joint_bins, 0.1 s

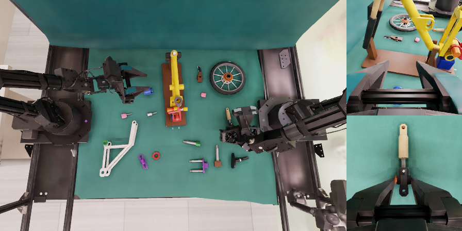R joints 27 2 54 -30 47 134, -35 -246 19, 40 4 -92, 12 -99 0, 25. L joints 31 -8 66 26 -44 -16, 134 120 144, 21 -94 -28, -97 -23 4, 46. Camera -150 25 793, 22 -2 -97, 0 -100 2

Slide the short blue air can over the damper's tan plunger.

128 128 128 128 128 128 0 131 134 129 132 127 131 194
